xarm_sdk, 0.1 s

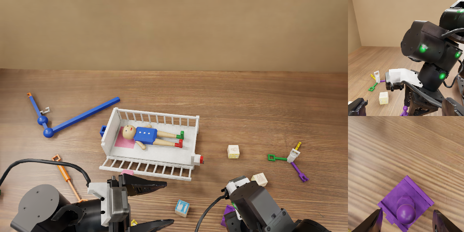R 189 -124 73, 46 19 -87, 41 -91 1, 42. L 153 39 255, 23 -97 0, -97 -23 -5, 59. Camera 7 -5 703, 60 6 -80, 5 -100 -4
right.set_servo_cartesian([188.8, -123.6, 72.5, 179.1, -29.6, 24.8])
right.set_gripper_position(391)
left.set_servo_cartesian([152.5, 38.6, 255.0, -85.6, -87.0, -171.1])
left.set_gripper_position(547)

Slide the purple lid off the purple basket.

right.set_servo_cartesian([191.1, -123.5, 60.3, 180.1, -28.8, 24.3])
right.set_gripper_position(387)
left.set_servo_cartesian([152.6, 38.6, 255.0, -86.6, -87.1, -170.1])
left.set_gripper_position(554)
